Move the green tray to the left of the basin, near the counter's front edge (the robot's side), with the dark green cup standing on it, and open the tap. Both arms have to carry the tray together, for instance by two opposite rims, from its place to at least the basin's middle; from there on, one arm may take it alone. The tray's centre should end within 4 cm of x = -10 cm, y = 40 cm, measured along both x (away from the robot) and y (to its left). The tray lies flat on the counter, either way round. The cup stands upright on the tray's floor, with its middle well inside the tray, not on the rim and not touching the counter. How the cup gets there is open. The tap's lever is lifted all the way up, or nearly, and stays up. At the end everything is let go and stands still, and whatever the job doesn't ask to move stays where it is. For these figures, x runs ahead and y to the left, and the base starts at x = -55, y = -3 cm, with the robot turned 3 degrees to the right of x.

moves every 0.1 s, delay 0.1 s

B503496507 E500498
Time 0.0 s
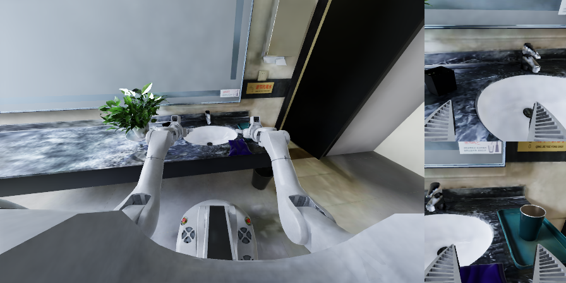C536 R562610440498543590600501502119e555590283 L451609441500543591600500500119e440589283 E500536

B505492512
B508488516
B510485519
B512484520
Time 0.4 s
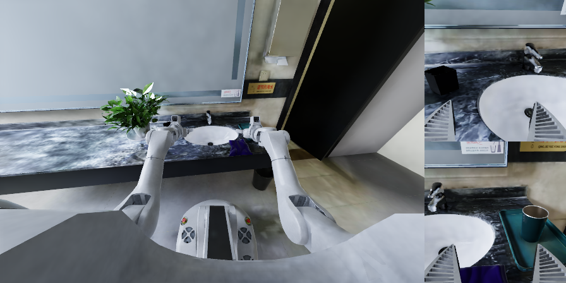C537 R559615436499543590600501501119e550595279 L448614438501543591600500499119e435595281 E500536

B513483520
B513483520
B513483520
B513483520
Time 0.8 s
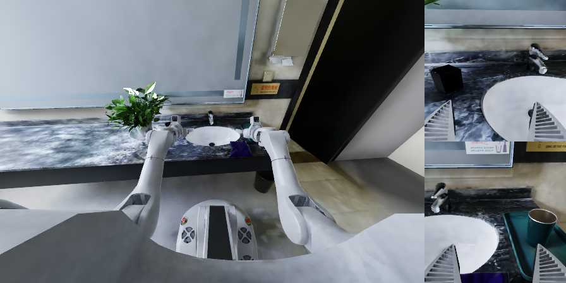C536 R562610439496543590600501504119e557589282 L451609439499543591600500501119e442589281 E500536

B513483520
B513482520
B513482520
B512482520
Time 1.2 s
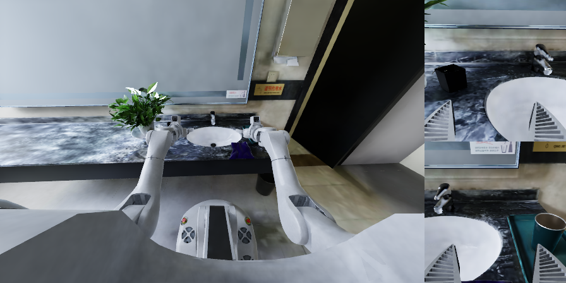C536 R559610440498543590600501502119e551589282 L448608441500543591600500500119e437589283 E500536

B512482520
B512483520
B513483520
B513483520
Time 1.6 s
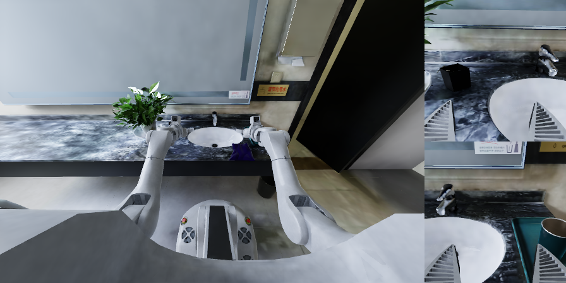C535 R558610443497543590600501503119e550589286 L446609444500543591600500500119e436589286 E500536

B513483520
B513482521
B513482521
B513482521
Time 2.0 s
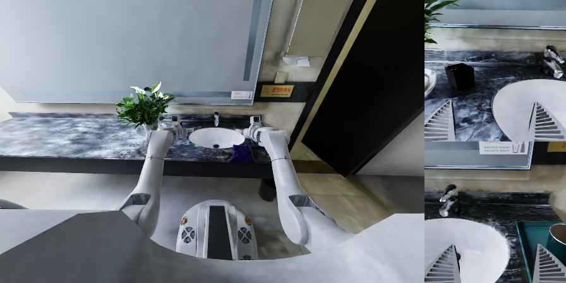C535 R561609442498543590600501502119e553588285 L449608443500543591600500500119e439588285 E500536

B513482520
B513482520
B512482520
B512482520
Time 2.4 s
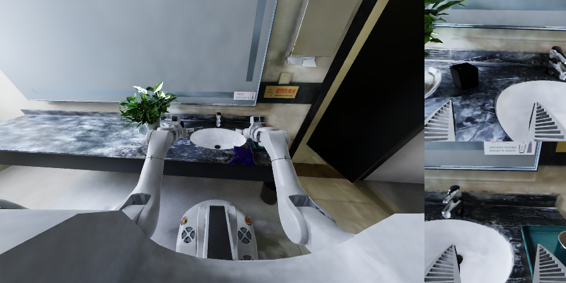C536 R560609444498543590600501502119e552588286 L449608445500543591600500500119e438588287 E500536

B512482520
B512483520
B513483520
B513483520
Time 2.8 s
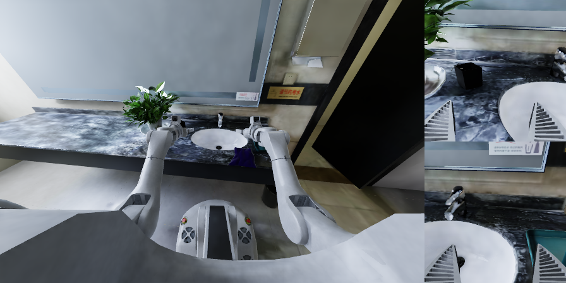C536 R563611441498543590600501502119e555590283 L451610442500543591600500500119e440590284 E500536

B513482520
B513482520
B512482520
B512482520
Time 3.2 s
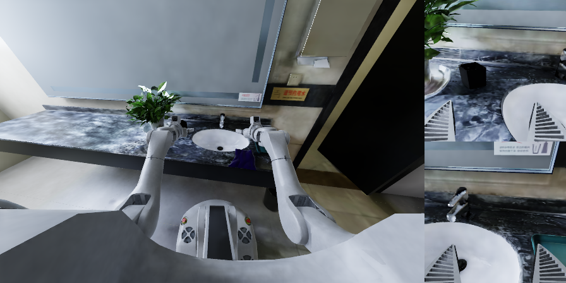C536 R561612437498543590600501502119e553591279 L449611438500543591600500500119e439591280 E500536

B512482521
B512482521
B513482520
B513482520
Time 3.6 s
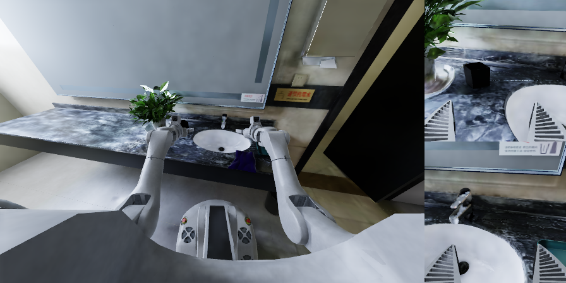C535 R561608442497543590600501503119e554588285 L449607442500543591600500501119e440587284 E500536

B513482520
B512482520
B512482520
B512482520
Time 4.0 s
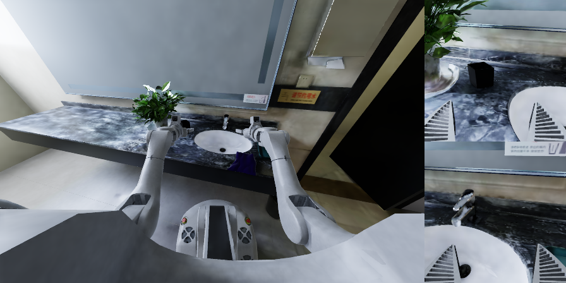C536 R561612438498543590600501502119e552591281 L449611440501543591600500499119e438591282 E500536

B512482520
B512482520
B512482520
B512482520
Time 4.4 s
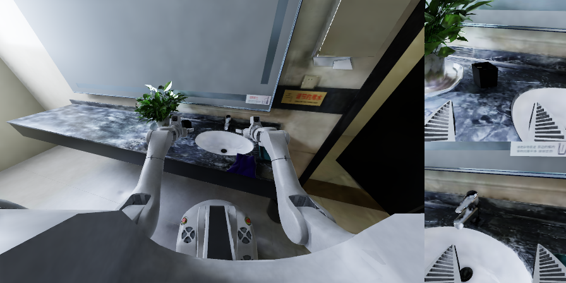C536 R560616441497543590600501503119e554595284 L449615441500543591600500501119e439595283 E500536

B512482520
B513482521
B513482520
B513482520
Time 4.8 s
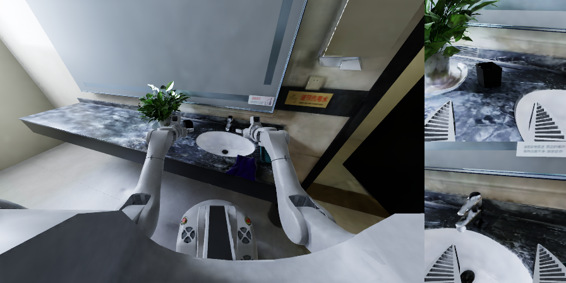C536 R560611439498543590600501502119e552591281 L449610440500543591600500500119e438591282 E500536

B512482520
B512482520
B512482520
B512482520
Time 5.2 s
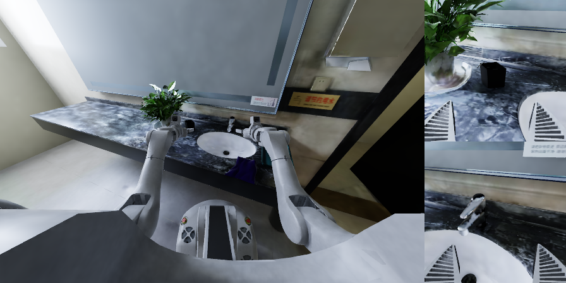C537 R559614435497543590600501503119e552593278 L447613436500543591600500501119e438593278 E500536

B512482520
B512482520
B512482520
B512482520
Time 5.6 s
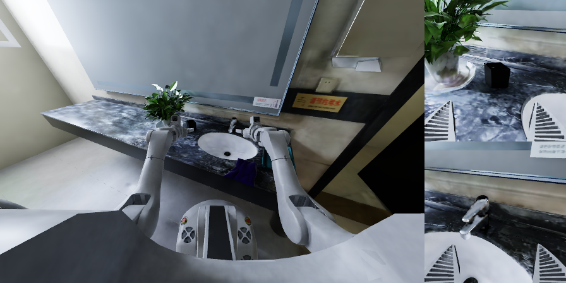C536 R561606443498543590600501502119e554585286 L450605444500543591600500500119e439585286 E500536

B512482521
B512481521
B512481521
B512481520
